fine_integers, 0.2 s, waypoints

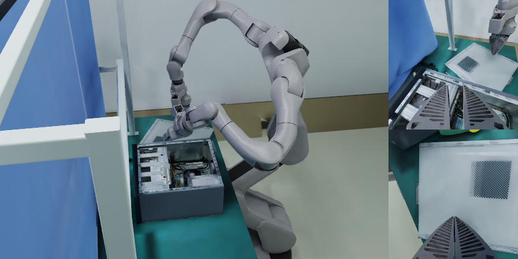R 381 -282 88, -13 5 -99, 94 -32 -14, 0. L 476 46 225, 32 -62 -72, -92 -39 -7, 30. Camera 511 1573 1314, -8 -82 -56, -100 10 0
38076,-28224,8776,-24584,-17633,1139,0,47595,4647,22498,21699,-14777,9295,3027

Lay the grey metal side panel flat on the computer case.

36113,-33412,6099,-24792,-17128,1314,0,51133,404,23258,21728,-15935,9321,1754
